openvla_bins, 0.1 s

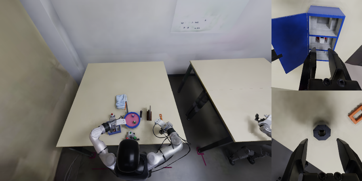R 248 381 1001, -8 56 82, 70 -56 45, 50. L -199 346 995, -13 61 78, 22 78 -58, 21. Camera 1072, -2 -62 -79

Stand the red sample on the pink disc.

128 128 128 128 128 128 159 127 130 129 125 127 129 71
